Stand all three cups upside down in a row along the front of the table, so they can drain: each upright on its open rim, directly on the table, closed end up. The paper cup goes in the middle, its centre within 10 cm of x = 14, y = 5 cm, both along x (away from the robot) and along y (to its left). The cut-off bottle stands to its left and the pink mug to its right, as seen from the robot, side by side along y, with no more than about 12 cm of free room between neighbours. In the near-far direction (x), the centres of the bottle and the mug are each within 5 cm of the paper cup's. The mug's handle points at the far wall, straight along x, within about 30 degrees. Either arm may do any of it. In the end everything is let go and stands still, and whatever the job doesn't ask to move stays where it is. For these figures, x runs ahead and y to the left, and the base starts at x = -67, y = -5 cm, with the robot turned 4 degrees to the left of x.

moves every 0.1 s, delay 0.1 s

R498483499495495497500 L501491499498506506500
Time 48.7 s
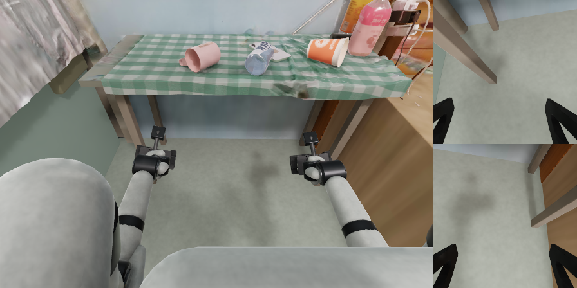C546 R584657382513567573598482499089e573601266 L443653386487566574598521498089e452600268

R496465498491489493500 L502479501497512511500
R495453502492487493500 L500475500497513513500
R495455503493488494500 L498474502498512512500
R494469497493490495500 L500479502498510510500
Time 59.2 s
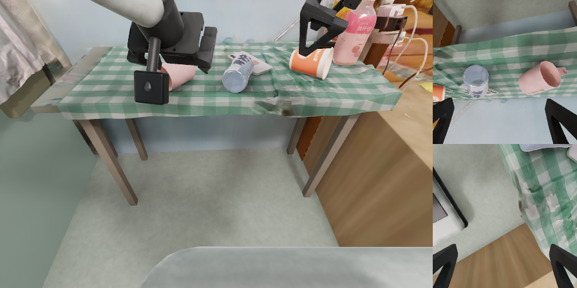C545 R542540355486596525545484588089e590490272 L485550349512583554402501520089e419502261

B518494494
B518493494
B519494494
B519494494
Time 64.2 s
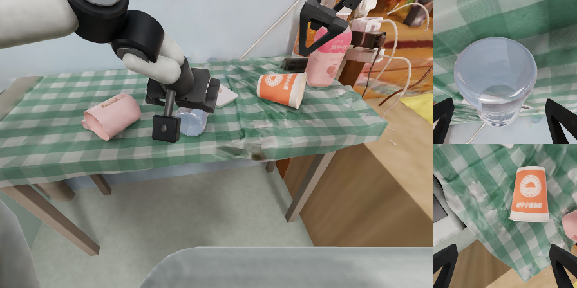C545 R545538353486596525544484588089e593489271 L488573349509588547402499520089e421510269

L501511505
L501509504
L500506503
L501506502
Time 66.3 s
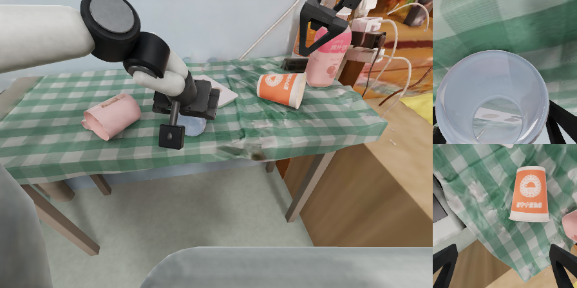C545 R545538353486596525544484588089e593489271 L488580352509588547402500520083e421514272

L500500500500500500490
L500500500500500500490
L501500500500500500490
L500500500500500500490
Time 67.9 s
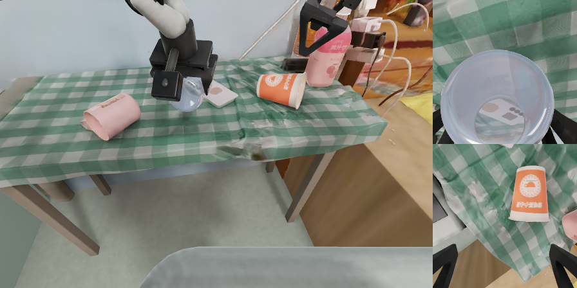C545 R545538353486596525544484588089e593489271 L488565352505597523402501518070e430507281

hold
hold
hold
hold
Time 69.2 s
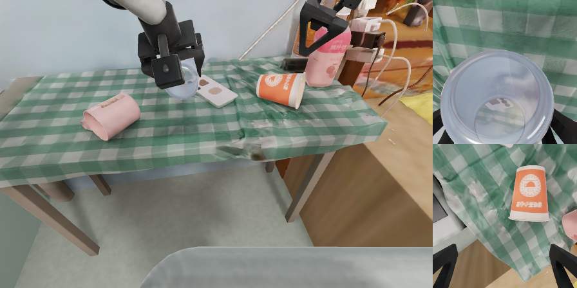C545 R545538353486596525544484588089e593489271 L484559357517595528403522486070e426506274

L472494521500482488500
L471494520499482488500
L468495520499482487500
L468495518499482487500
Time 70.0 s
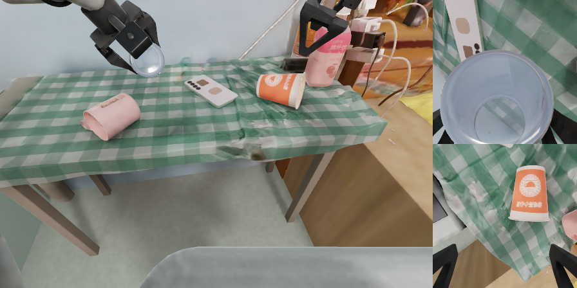C545 R545538353486596525544484588089e593489271 L462555370535587534431548446070e422508270

L460498510497483487500
L459498508497483487500
L459500504496483487500
L459500502495483487500
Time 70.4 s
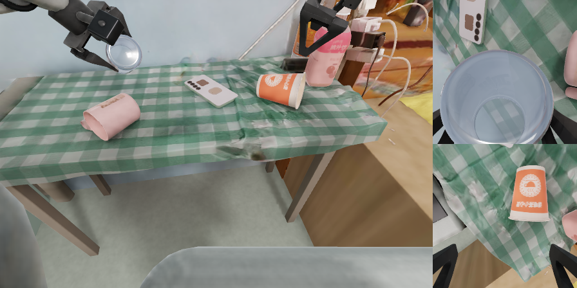C545 R545538353486596525544484588089e593489271 L449555373543582538454556431070e420510268

L459501499495484487500
L459501497495485487500
L460502494494485487500
L462502492493485487500
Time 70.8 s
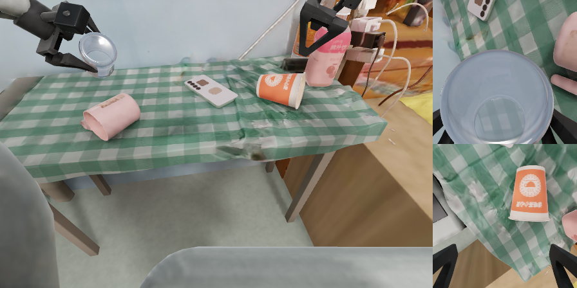C545 R545538353486596525544484588089e593489271 L437554373550576541477557421070e419511266

L463503489493485487500
L464503487493485487500
L465505485493486486500
L467507483492486486500
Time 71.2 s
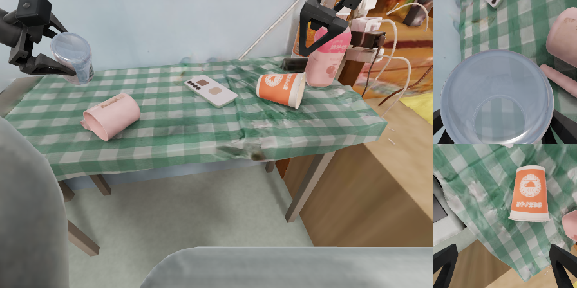C545 R545539353486596525544484588089e593489271 L423554369558569545505551414070e417512263

L470509481491486486500
L472508481491487486500
L474507481491488486500
L476509481490488486500
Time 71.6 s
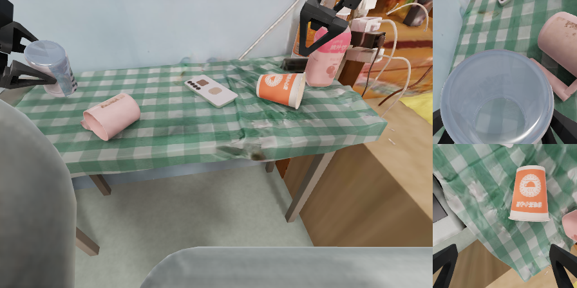C545 R545539353486596525544484588089e593489271 L414556363564561547529537412070e416512259

L480511481490488486500
L482510482490488486500
L485512483490489486500
L488512486490490486500
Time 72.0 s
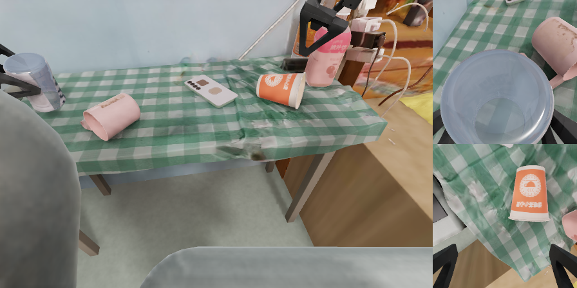C545 R545539353486596525544484588089e593489271 L407560356568554549548518414070e416512256

L492516490492492489500
L495516493495495493500
L496515495496496496500
L496511496497497497500
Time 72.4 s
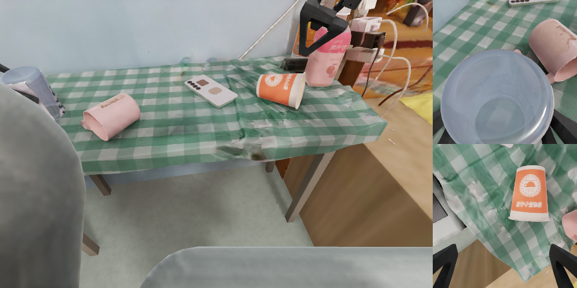C545 R545539353486596525544484588089e593489271 L405565353571549550556504417070e415513255

L496508498498498498500
L496508499
L496509499
L497509499
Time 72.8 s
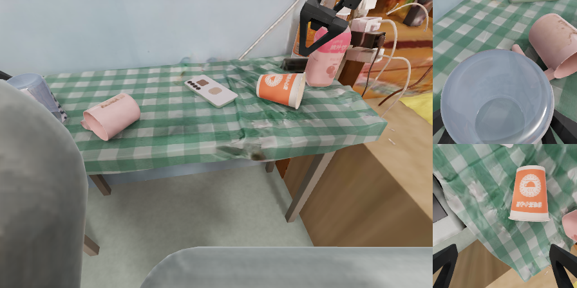C545 R545539353486596525544484588089e593489271 L405568352572548550557500418070e415514255

L498508500
L498505500
L497502500
L497500500
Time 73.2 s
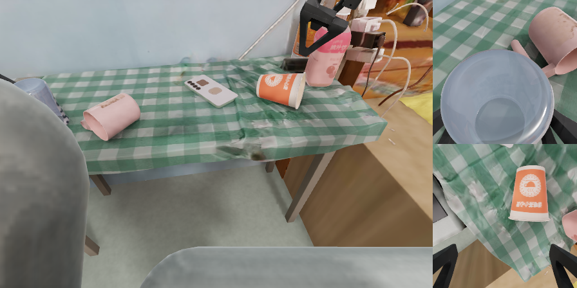C545 R545539353486596525544484588089e593489271 L405571352572548550557500418070e415515256

L497500500
L497500500
L497500500
L497500500
L498501500
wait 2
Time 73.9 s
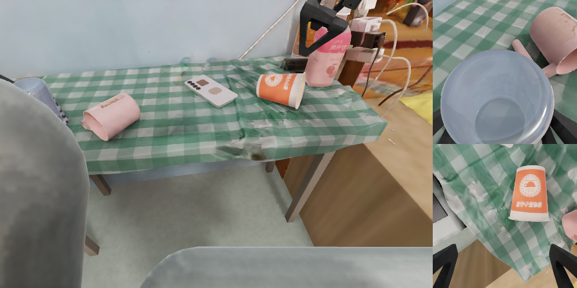C545 R545539353486596525544484588089e593489271 L404571352572548550558500418070e415515256

hold
hold
L500499500500500500519
L500499500500500500519
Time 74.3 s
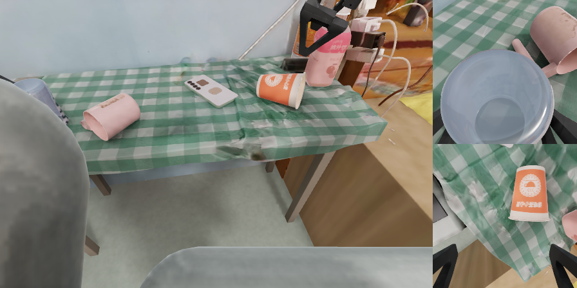C545 R545539353486596525544484588089e593489271 L404571352572548550558500418073e415515256

L500500500500500500513
hold
hold
hold
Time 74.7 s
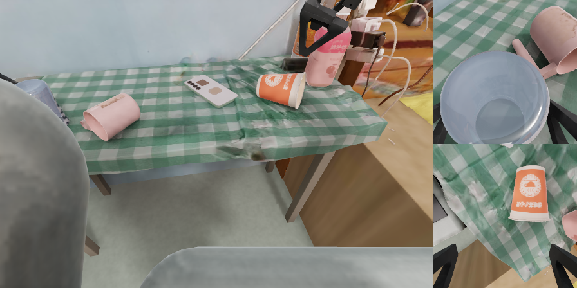C545 R545539353486596525544484588089e593489271 L404571352572548550558500418088e415515256

hold
L493490495
L487481490
L477469483
L470458480
L481452484495497505500
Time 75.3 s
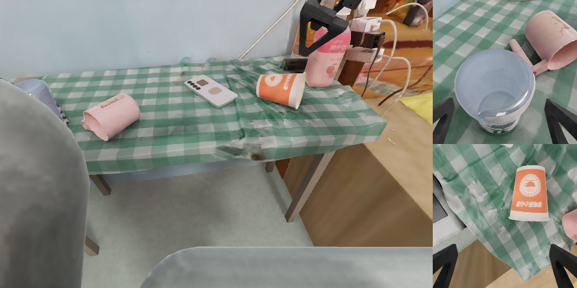C545 R545539353486596525544484588089e593489271 L399564347572548549557499418088e415512254

L496452490488495509500
L518451498487496512500
L529455502488496512500
L535470503489497511500
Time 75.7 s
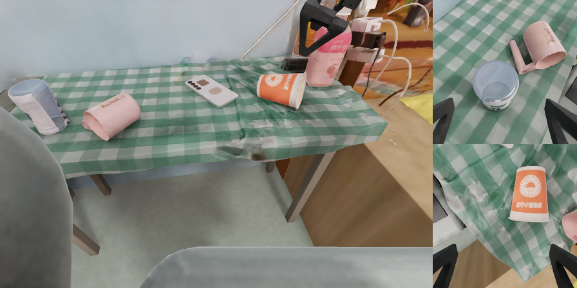C545 R545539353486596525544484588089e593489271 L398546344561564546564494423088e418504246

L534479504491496509500
L533485504491496508500
L536490506492497509500
L539494507493497509500
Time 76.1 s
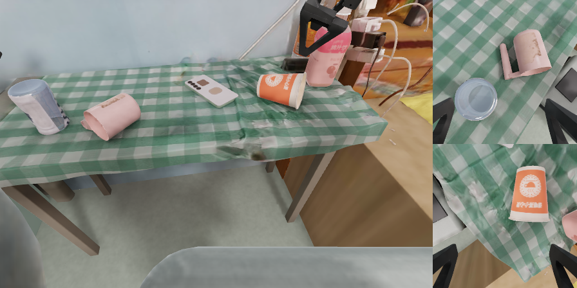C545 R545539353486596525544484588089e593489271 L410539345550578539570491429088e420500242

L539494507493497508500
L523496505495499505500
L524500505495499506500
L530506505493496508500
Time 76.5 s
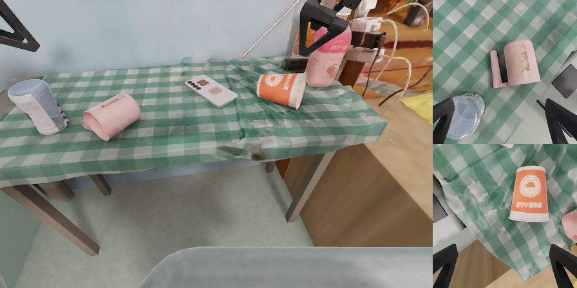C545 R545539353486596525544484588089e593489271 L423537347541585534573492432088e420500246

L540506507493497509500
L528504505496500505500
L521510504495498506500e498506519
L520517504493494509500e499507525
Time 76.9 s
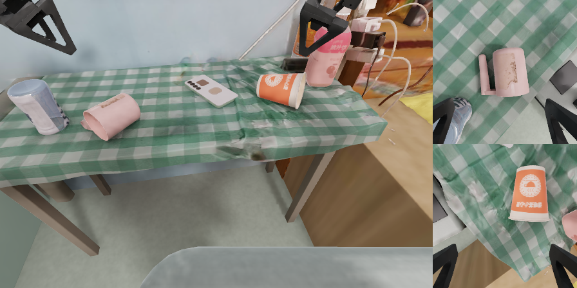C545 R545539353486596525544484588089e593489271 L434539349532591528576493436088e421500252

L527523505492496509500
L521519502494499505500
L511512502497499504500
L504514500497497505500
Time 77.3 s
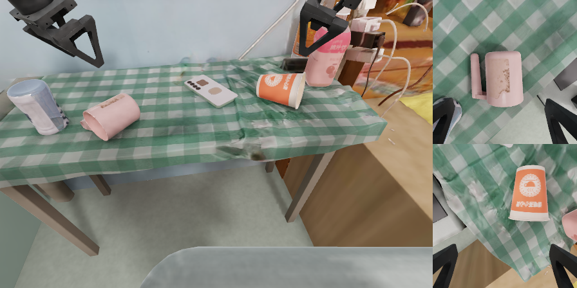C545 R545539353486596525544484588089e593489271 L441546351521595522580496440088e422502261

L506516500496498505500
L508515500496499503500
L506513500497499503500e506498507
L503509500498499503500e507495505
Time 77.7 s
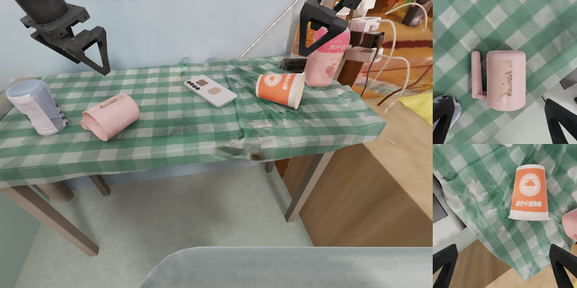C545 R545539353486596525544484588089e593489271 L442552351515597519583498444088e422503264

L504504501499499502500
L504499504501499502500
L504505501499499502500
L503505500498499502500
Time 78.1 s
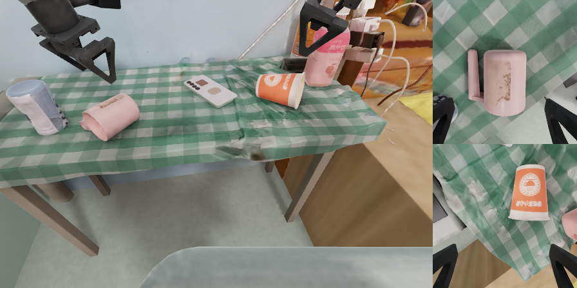C545 R545539353486596525544484588089e593489271 L443554351512598518583500444088e424502266

L502504499e505495502
Le505495500
L501497501
L502494503
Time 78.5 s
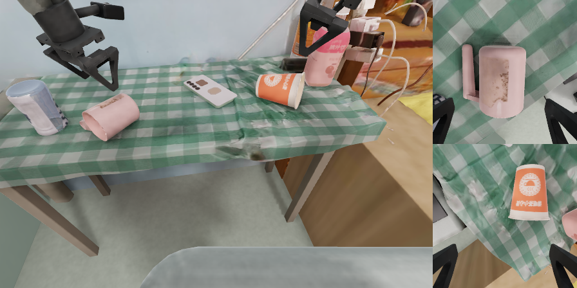C545 R545539353486596525544484588089e593489271 L444557350510598514584499446088e425502267

L501497502
L501499501
hold
hold
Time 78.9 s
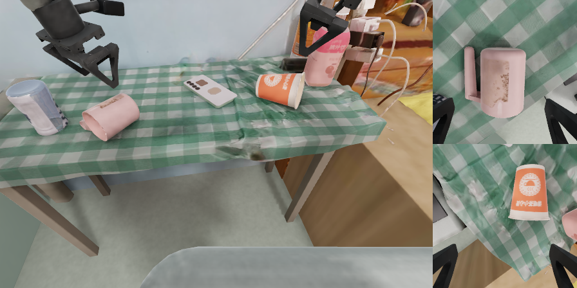C545 R545539353486596525544484588089e593489271 L444556351510598515584500446088e425502267

hold
hold
L502515500496500503500
L504529500492500505500
L505534499490500506500
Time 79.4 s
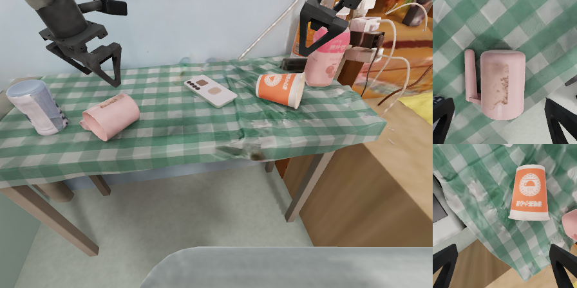C545 R545539353486596525544484588089e593489271 L445558352509599514583501445088e426502269

L501535497490499505500
L500528499492499504500e513500516
L499523499493499504500e514497514
L501510501497500502500
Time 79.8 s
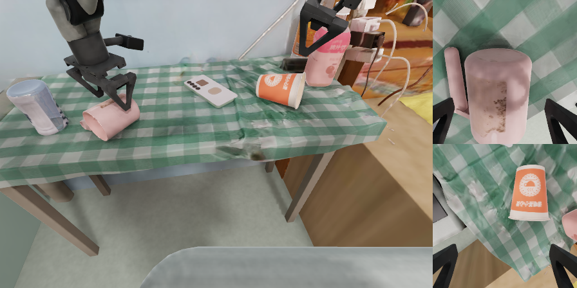C545 R545539353486596525544484588089e593489271 L445572350501600500584499446088e429505276

L504503504499501502500
L499508502498500503500
L498511501497500502500e510496507
L499511499497500502500e512494506
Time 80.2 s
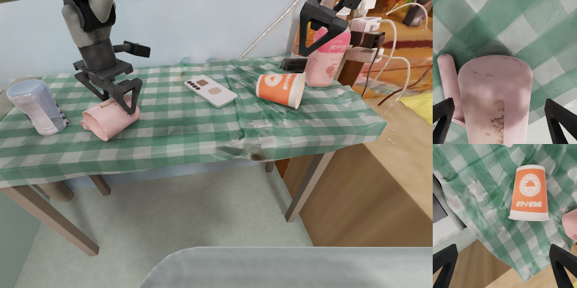C545 R545539353486596525544484588089e593489271 L446575352498600498583500444088e432505279

L499505500
L502500503500500501500
L500504501498499501500
L499507500497499501500
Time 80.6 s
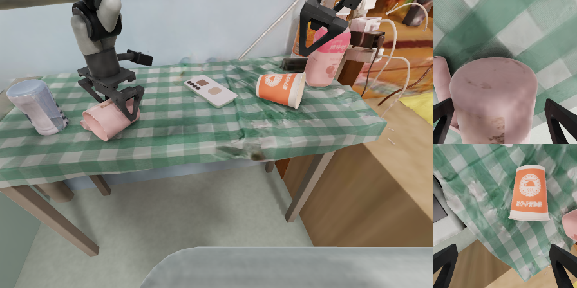C545 R545539353486596525544484588089e593489271 L446578351496600495583500445088e435504281

L500507499e511495505
L498506498e509494502
hold
L500495504
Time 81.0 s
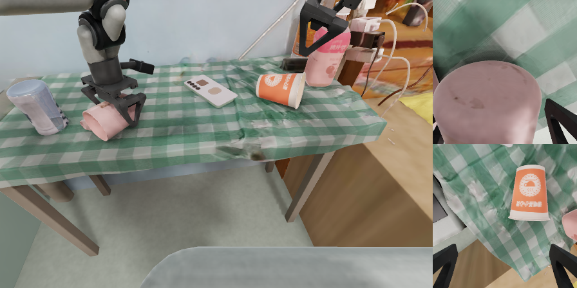C545 R545539353486596525544484588089e593489271 L446582350496600491584498445088e437503283

L499498502
hold
hold
hold
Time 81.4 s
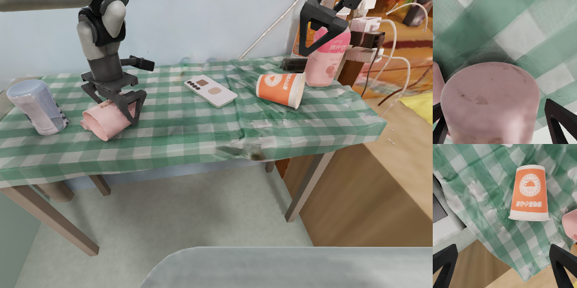C545 R545539353486596525544484588089e593489271 L446581351496600492584499445088e438503283

L499500500500500501495
L499500500500500501495
L500500499500500501490
L499499499500500500490
L500500499499500500490
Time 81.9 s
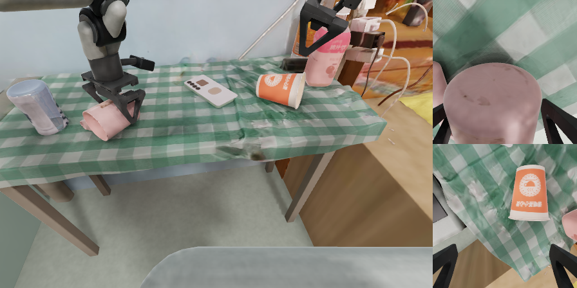C545 R545539353486596525544484588089e593489271 L446581351495600493584500445078e438503283

L501500499499500500490
L500500500500500500490
L499500500500500500495
L500500499500500500495
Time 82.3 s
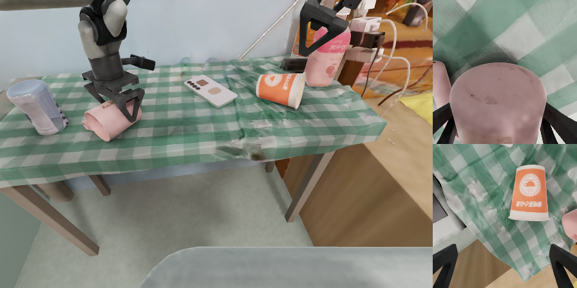C545 R545539353486596525544484588089e593489271 L446581351496600493583499445072e438503283

L500490499502500499495
L500481500504500498505
L499473501509500495500
L501473501512500491500
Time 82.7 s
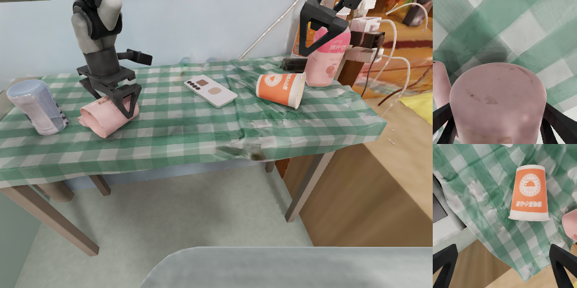C545 R545539353486596525544484588089e593489271 L446576351497600496583501445072e437501280

L499473501514500491500e487488467
L497473501515499491500e488489466
L499482501509500495500
L499492501503500498500
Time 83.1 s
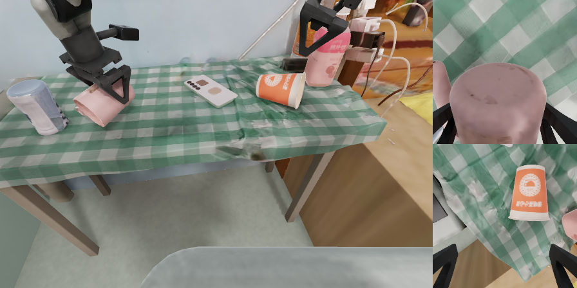C545 R545539353486596525544484588089e593489271 L446567352509599513584500445072e432497269

L502499501
L503500501
L502500501
L502500501
L502500501
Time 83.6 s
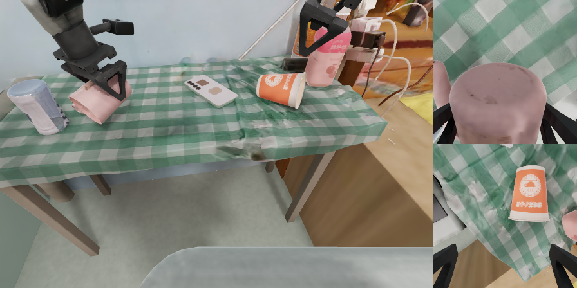C545 R545539353486596525544484588089e593489271 L445565352510598515584500446072e431497267

hold
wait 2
L503493501504503494500
L505486501508506488500
L504485499509505486500
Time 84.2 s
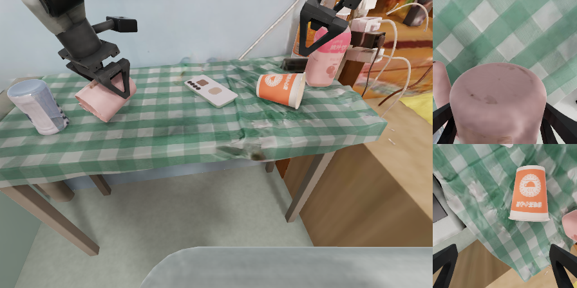C545 R545539353486596525544484588089e593489271 L449564353517597518581496441072e430497266

L503486500509504486500
L513489501510506485500
L517492500510506485500
L519496500509505486500
